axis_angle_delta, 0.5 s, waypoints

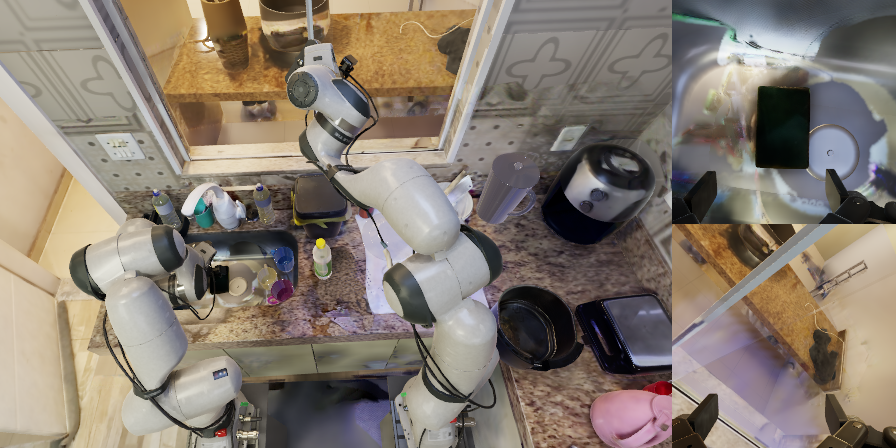R 746 -93 796, 80 -26 -54, 28 -62 73, 89. L 486 433 133, 24 4 -97, 15 -99 0, 89. Camera -153 -37 1456, 54 -2 -84, -6 -100 -1

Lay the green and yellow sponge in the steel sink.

right position: -0.3 -0.4 -0.8; rotation: -0.67 0.70 -0.26 0.7
left position: -3.1 0.0 7.0; rotation: 0.13 -0.68 0.72 4.5; gripper: 8.9
